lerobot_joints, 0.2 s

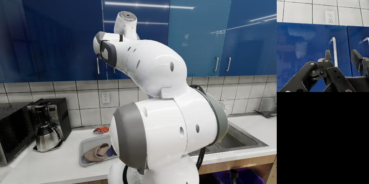R joints 5 -43 2 -122 5 134 -6, 467 74 690, 80 14 -58, -16 99 1, 41. Camera -364 86 751, 94 -17 -28, -18 -98 0
{"j1.pos": 4.9, "j2.pos": -43.5, "j3.pos": 2.3, "j4.pos": -122.4, "j5.pos": 4.8, "j6.pos": 133.5, "j7.pos": -5.8, "grip.pos": 47}

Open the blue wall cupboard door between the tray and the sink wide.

{"j1.pos": 4.7, "j2.pos": -42.5, "j3.pos": 2.6, "j4.pos": -121.2, "j5.pos": 4.0, "j6.pos": 133.9, "j7.pos": -5.8, "grip.pos": 46}
